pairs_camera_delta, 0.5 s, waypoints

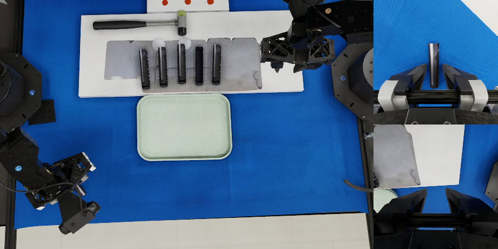R 237 -139 870, 1 22 97, 100 4 -2, 36. L -282 139 902, 0 19 98, -79 60 -12, 30. Camera 925, 0 -19 -98

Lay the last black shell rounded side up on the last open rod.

R: position x=+0 y=+1 z=-3 rotation rx=-0.5 ry=+0.7 rz=-0.6 grip=-1 | L: rotation rx=+0.3 ry=-0.1 rz=+0.1 grip=-21
